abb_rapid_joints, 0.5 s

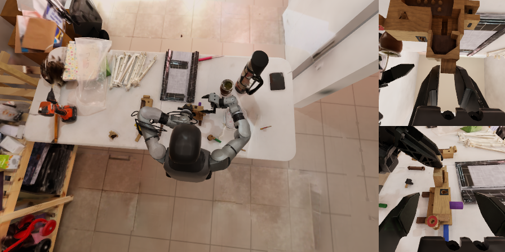R joints -72 -51 57 31 53 -2 71, 324 -48 158, -2 89 -45, 100 0 -5, 81. L joints -106 48 -105 -37 56 27 -79, 308 36 164, 77 -3 -64, 1 100 -3, 20. Camera -8 -13 1044, 21 3 -98, 12 -99 -1
T_ROB_R: MoveAbsJ [-72.1,-51.3,57.4,31.0,52.7,-1.9,70.9], vmax, fine, tool0;
T_ROB_R: g_MoveTo 81.3;
T_ROB_L: MoveAbsJ [-105.6,48.5,-104.8,-36.9,56.3,26.9,-78.6], vmax, fine, tool0;
T_ROB_L: g_MoveTo 19.6;

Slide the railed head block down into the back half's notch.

T_ROB_R: g_MoveTo 81.4;
T_ROB_L: MoveAbsJ [-105.6,46.3,-110.3,-35.8,58.0,31.4,-76.3], vmax, fine, tool0;
T_ROB_L: g_MoveTo 4.9;
